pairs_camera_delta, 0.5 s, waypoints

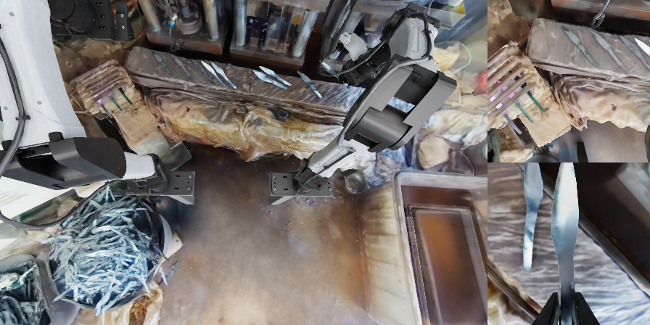R 316 -269 683, -21 -1 98, 80 -57 17, 11. L -301 -286 472, -6 -23 97, 100 0 7, 98. Camera 1216, 5 -28 -96

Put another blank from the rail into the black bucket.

R: position x=-170 y=+22 z=-19 rotation rx=+5.4 ry=-9.0 rz=-7.2 grip=-11 | L: position x=+0 y=+0 z=+0
